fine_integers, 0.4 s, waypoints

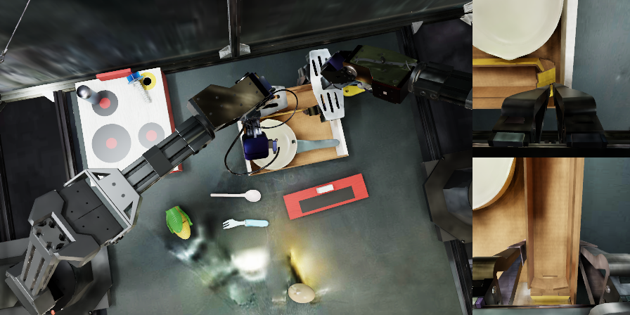R 293 -141 22, 1 19 -98, 100 2 1, 50. L 290 2 50, 8 -1 -100, 0 100 -1, 0. Camera 131 54 767, 7 -2 -100, -19 -98 0
29334,-14136,2217,-20968,-21512,-2214,5046,29041,156,4963,63,30643,-88,0

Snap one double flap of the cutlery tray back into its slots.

29547,-14737,1208,-21116,-21462,-1899,4493,29021,-653,4027,-42,30701,-6,1186
